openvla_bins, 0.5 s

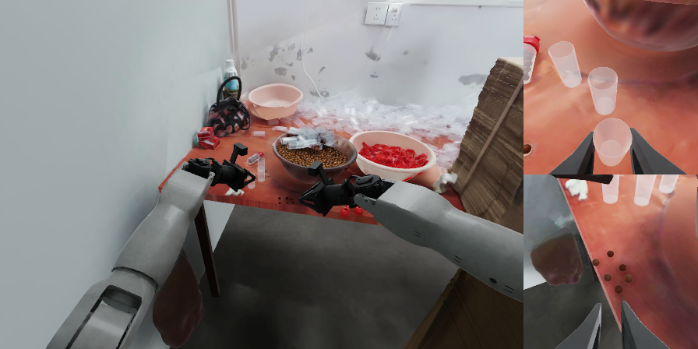R 128 74 787, -67 15 73, 60 -47 65, 16. L -41 8 879, 66 7 75, 65 44 -62, 28. Base. Camera 563, -1 -81 -58

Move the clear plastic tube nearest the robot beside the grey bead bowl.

128 128 128 128 128 128 48 150 134 101 130 119 125 50 128 128 128
